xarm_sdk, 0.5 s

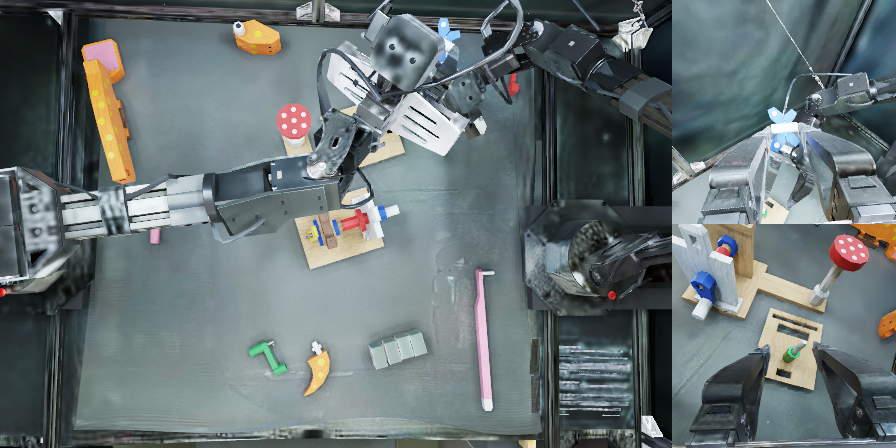R 215 -134 119, -35 73 -59, 80 56 22, 40. L 234 -131 342, 74 -60 -30, -59 -80 15, 25. Camera 10 10 846, 5 -6 -100, 1 -100 6
right.set_servo_cartesian([215.1, -134.4, 119.3, 159.7, -51.1, 140.9])
right.set_gripper_position(535)
left.set_servo_cartesian([233.6, -130.7, 342.3, 153.9, -70.2, -11.6])
left.set_gripper_position(331)

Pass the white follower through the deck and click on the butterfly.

right.set_servo_cartesian([232.5, -145.3, 98.1, 171.2, -58.2, 120.5])
right.set_gripper_position(542)
left.set_servo_cartesian([235.6, -124.5, 259.4, 170.7, -59.4, -25.0])
left.set_gripper_position(0)
